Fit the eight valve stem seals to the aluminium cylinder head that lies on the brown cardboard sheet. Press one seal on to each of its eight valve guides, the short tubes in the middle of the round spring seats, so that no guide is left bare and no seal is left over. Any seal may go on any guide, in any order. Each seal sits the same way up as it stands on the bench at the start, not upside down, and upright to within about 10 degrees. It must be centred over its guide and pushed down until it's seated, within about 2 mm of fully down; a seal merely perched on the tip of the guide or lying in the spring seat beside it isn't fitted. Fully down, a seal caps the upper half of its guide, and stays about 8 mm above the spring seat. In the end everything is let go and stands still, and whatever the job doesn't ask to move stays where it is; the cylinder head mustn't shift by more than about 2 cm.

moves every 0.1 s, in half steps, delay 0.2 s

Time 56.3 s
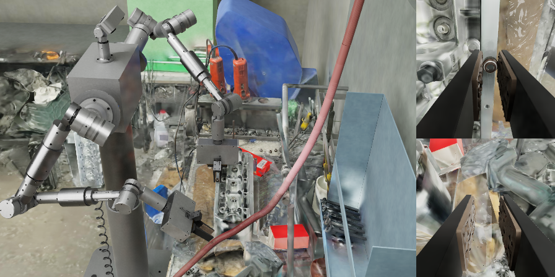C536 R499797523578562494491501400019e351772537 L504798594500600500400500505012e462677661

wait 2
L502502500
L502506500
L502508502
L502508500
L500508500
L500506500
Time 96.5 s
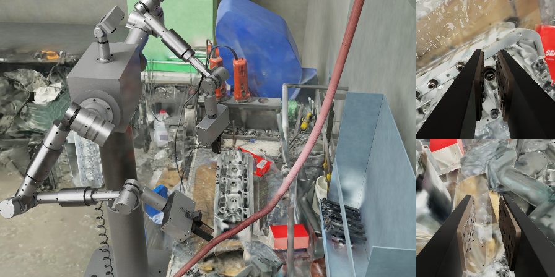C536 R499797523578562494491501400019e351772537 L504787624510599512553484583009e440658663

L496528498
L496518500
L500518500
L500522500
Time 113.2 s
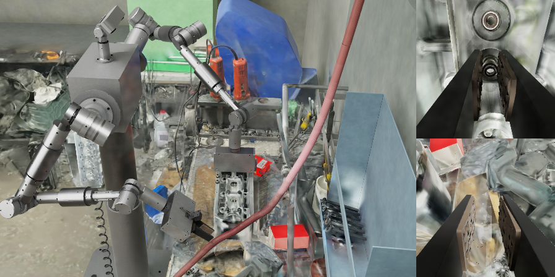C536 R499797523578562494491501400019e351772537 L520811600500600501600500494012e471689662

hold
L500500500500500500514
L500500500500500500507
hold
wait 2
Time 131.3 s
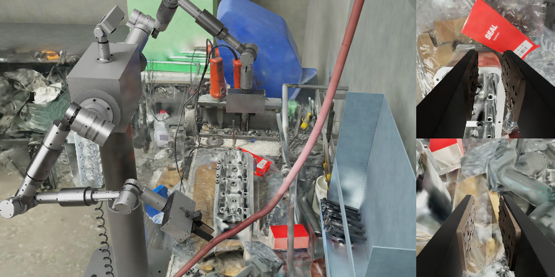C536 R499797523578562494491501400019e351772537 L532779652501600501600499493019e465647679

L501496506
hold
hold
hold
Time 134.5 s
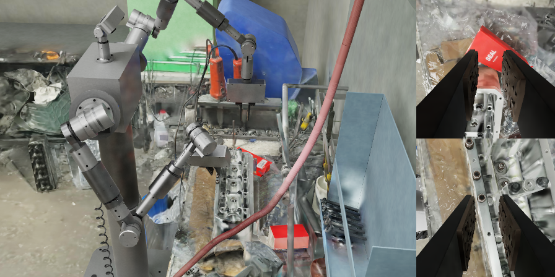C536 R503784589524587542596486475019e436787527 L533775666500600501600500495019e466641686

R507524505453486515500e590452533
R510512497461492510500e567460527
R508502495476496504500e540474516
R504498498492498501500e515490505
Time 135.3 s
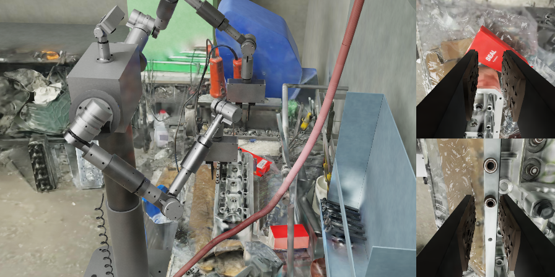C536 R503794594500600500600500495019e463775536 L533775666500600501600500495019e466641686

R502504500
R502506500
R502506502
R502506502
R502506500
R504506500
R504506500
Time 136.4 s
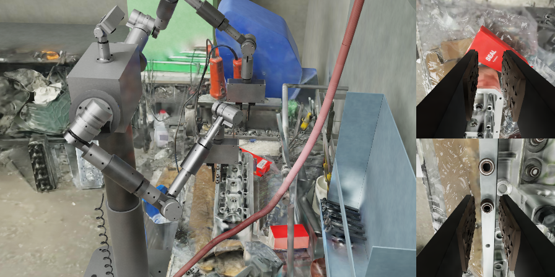C536 R504797594500600500600500495019e463775535 L533775666500600501600500495019e466641686

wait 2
R500504500
R498506500
R498508498
R500510500
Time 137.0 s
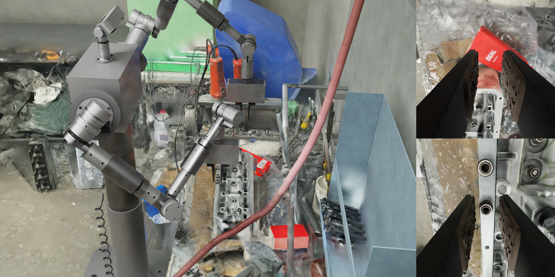C536 R504798595500600500600500495019e462775535 L533775666500600501600500495019e466641686

R500508500
R500506500
R500504500
R500504500
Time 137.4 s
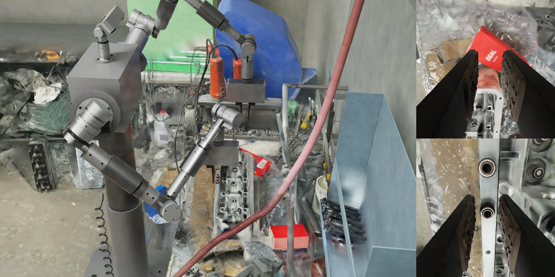C536 R504799595500600500600500495019e461776535 L533775666500600501600500495019e466641686

R500502500500500500489
R500500500500500500489
hold
hold
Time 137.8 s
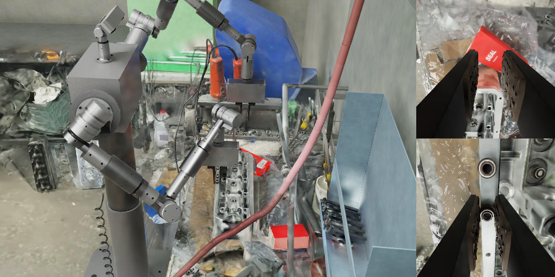C536 R504800595500600500600500495012e461776535 L533775666500600501600500495019e466641686

hold
R500492502500500500504
R498484504
R498480504
R500480502
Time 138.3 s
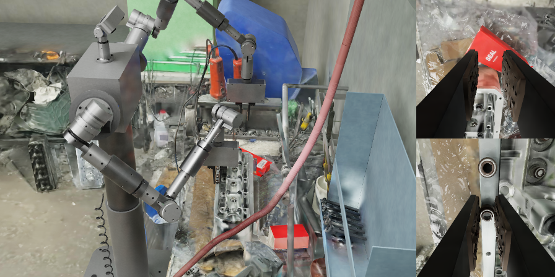C536 R504799594500600500600500495012e461776535 L533775666500600501600500495019e466641686

R500480502
R500478500
R500476500
R500478500
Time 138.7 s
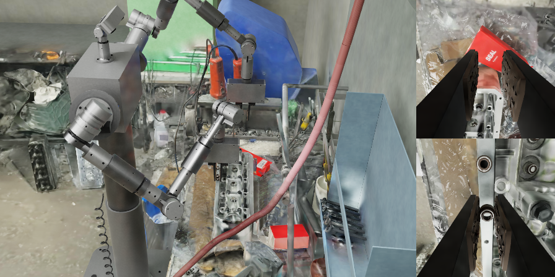C536 R505796594500600499600500494012e463774536 L533775666500600501600500495019e466641686

R500478500
R500478500
R500486502
R500496502
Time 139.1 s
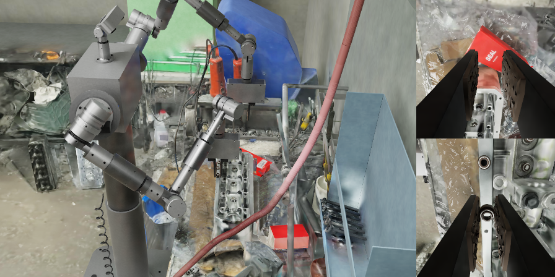C536 R505791594500600499600500494012e466773537 L533775666500600501600500495019e466641686

hold
hold
R531502471e506494481
R588502415e517480448
R597498402e518476442
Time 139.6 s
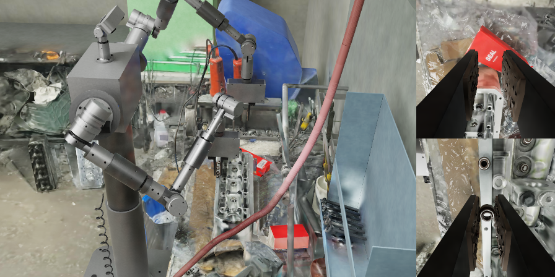C536 R505789594500600499600500495012e467772537 L533775666500600501600500495019e466641686

R547498449e509488471
R509498489
hold
hold
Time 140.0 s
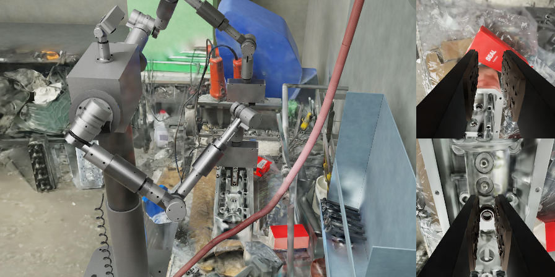C536 R519789579500600499600500493012e469769529 L533775666500600501600500495019e466641686

hold
R502536502e485512491
R504600502e459530474
R498612498e455534470
R496556496e476516484
R498510498
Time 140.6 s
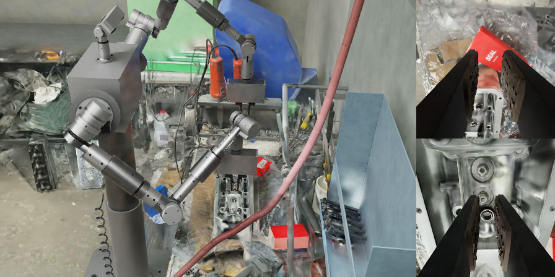C536 R520798581501600500600499495012e466771527 L533775666500600501600500495019e466641686

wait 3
R500504498
R500506498
R498506498
R498506496
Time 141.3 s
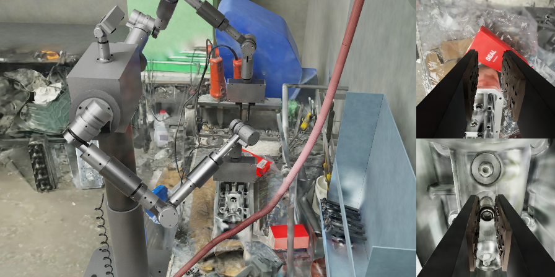C536 R519807580500600499600500494012e462774525 L533775666500600501600500495019e466641686

R498506496
R500506496
R500506498
R498502500
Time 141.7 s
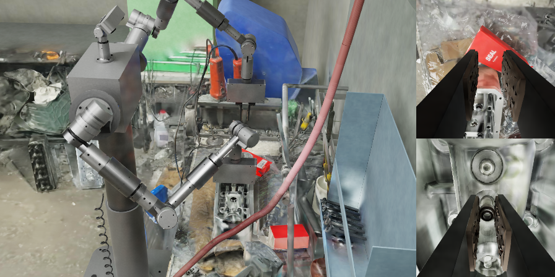C536 R518808580500600500600500494012e461774525 L533775666500600501600500495019e466641686

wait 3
R502502500
R502506500
R500504500
R500504500
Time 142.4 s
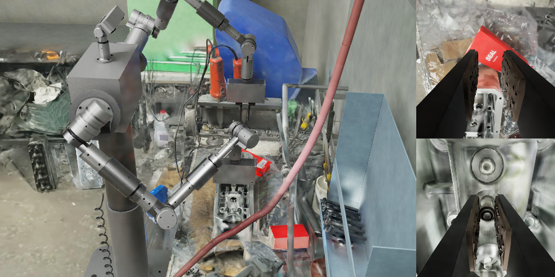C536 R518808580500600500600500494012e461774524 L533775666500600501600500495019e466641686

R500508500
R498508502
R498506502
R500508502
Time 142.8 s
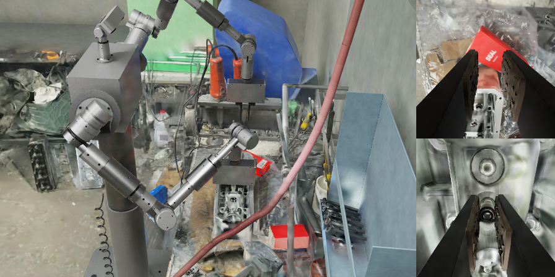C536 R518809580500600500600500495012e460775524 L533775666500600501600500495019e466641686

R500508502
R500506500
hold
hold
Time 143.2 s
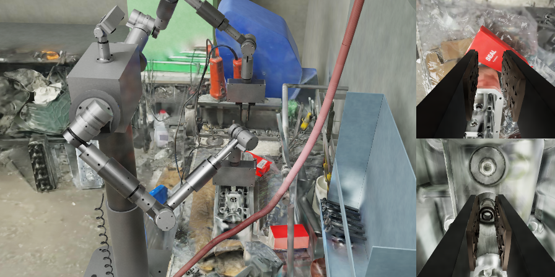C536 R518810580500600500600500495012e460775524 L533775666500600501600500495019e466641686

hold
hold
R500500500500500500514
R500502500500500500508
hold
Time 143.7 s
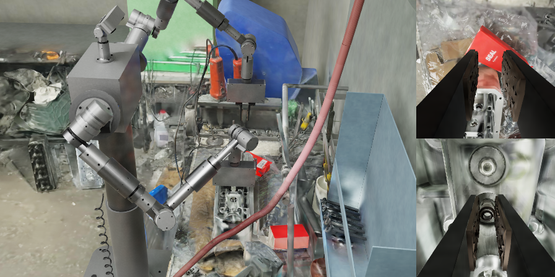C536 R518811579500600500600500495016e460775524 L533775666500600501600500495019e466641686

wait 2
R500490504
R501482506
R501478506
R501476506
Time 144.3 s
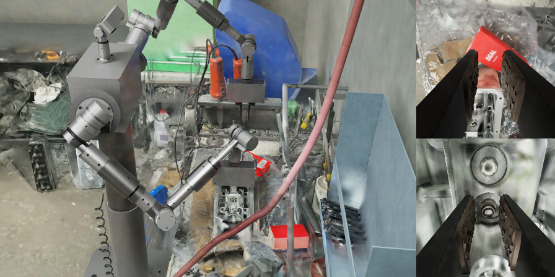C536 R518810579500600499600500495019e460775524 L533775666500600501600500495019e466641686

R500486504
hold
hold
hold
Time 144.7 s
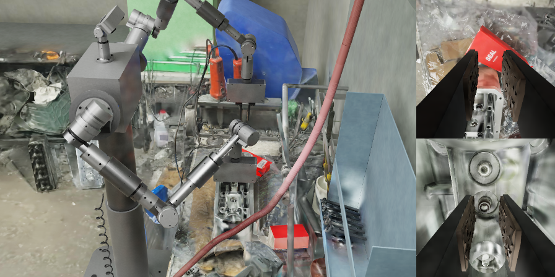C536 R519807580500600499600499495019e463773525 L533775666500600501600500495019e466641686

R502460502e517488510
R502384502e547466529
R500372502e552460535
R500436502e526478517
R500488500
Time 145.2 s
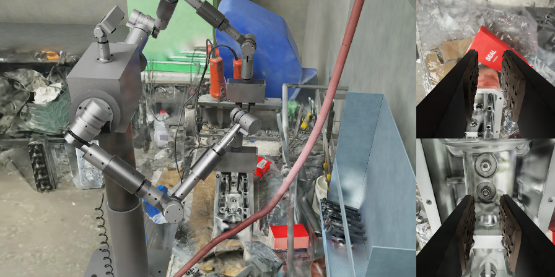C536 R519792580500600499600500494019e467770528 L533775666500600501600500495019e466641686

hold
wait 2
R485498530e502502518
R449496590e502506556
R421494629e499508585
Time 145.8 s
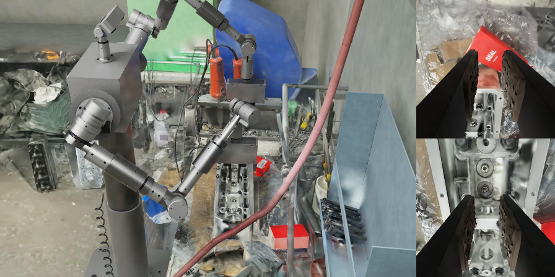C536 R518787582501600499600499494019e470768532 L533775666500600501600500495019e466641686

R430492606e497506571
R468496545e499502530
R495498509
hold
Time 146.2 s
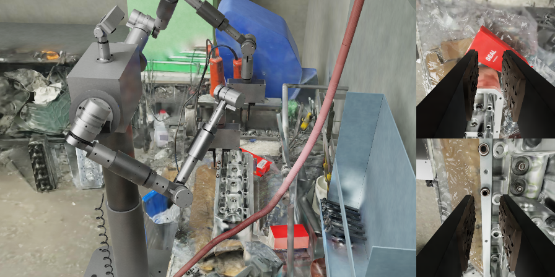C536 R505786603500600500600500495019e470769545 L533775666500600501600500495019e466641686

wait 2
R500508500
R500516500
R500518500
R500516500
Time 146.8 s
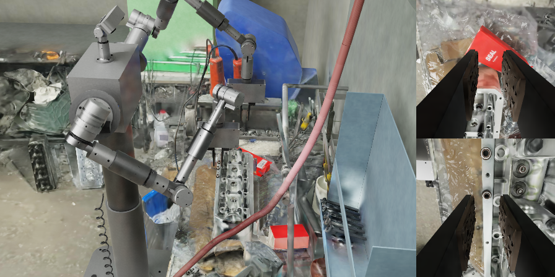C536 R505786604500600500600500495019e470769545 L533775666500600501600500495019e466641686

R500514500
R500512500
R500510500
R500510502
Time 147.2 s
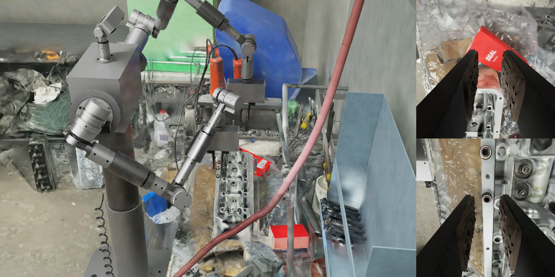C536 R505790604500600500600500495019e468771544 L533775666500600501600500495019e466641686

R500510502
R500508500
R500506500
R500508500
